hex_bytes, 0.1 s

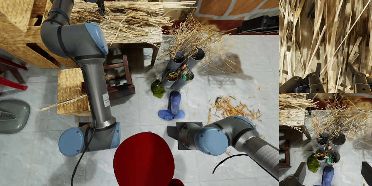R 371 324 295, -2 86 51, 100 2 2, 88. L -270 730 814, -1 100 8, -4 -8 100, 41. Camera 1183, 1 97 24, 100 -1 0

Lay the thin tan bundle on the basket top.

80080080080080080000080080A80780080080088A
